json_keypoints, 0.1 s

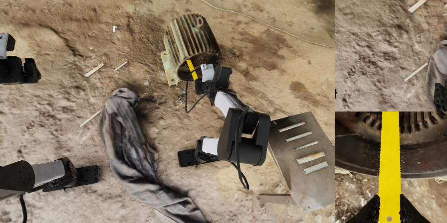R 336 -323 100, 74 8 -67, 11 -99 0, 22. L 272 307 320, 46 0 -89, -1 -100 -1, 94. Camera -103 -22 778, 40 -16 -90, -18 -98 10
{"right": {"points": [246.9, -332.3, 179.6, 333.6, -302.0, 99.6, 338.1, -343.8, 99.6]}, "left": {"points": [216.9, 306.7, 426.6, 271.7, 250.2, 319.6, 272.8, 364.2, 320.7]}}

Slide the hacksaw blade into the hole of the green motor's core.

{"right": {"points": [261.7, -331.3, 174.0, 355.7, -318.6, 100.0, 356.7, -338.6, 100.4]}, "left": {"points": [216.8, 306.7, 426.7, 271.6, 250.2, 319.8, 272.8, 364.2, 320.9]}}
